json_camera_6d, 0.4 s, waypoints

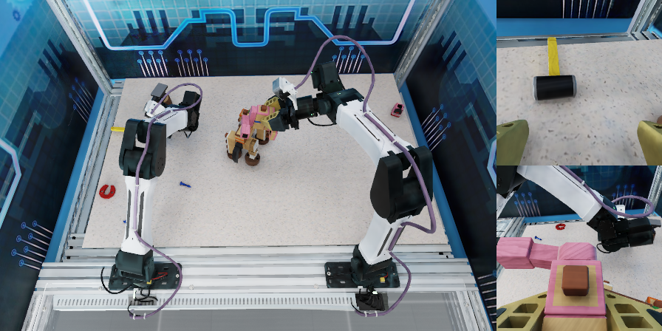R 44 -135 845, -95 15 28, 3 -83 55, 31. L -340 -150 1113, -84 -6 53, 28 -90 34, 81. Camera 933, -2 -49 -87
{"right": {"position": [0.044, -0.135, 0.845], "rotation": [-0.315, -0.534, -0.784, 0.030, -0.832, 0.554], "gripper": 0.031}, "left": {"position": [-0.340, -0.150, 1.113], "rotation": [-0.460, -0.433, -0.775, 0.278, -0.899, 0.338], "gripper": 0.081}}

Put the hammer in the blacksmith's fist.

{"right": {"position": [0.044, -0.135, 0.846], "rotation": [-0.321, -0.532, -0.784, 0.029, -0.833, 0.553], "gripper": 0.017}, "left": {"position": [-0.367, -0.132, 1.114], "rotation": [-0.365, -0.529, -0.766, 0.247, -0.848, 0.469], "gripper": 0.082}}
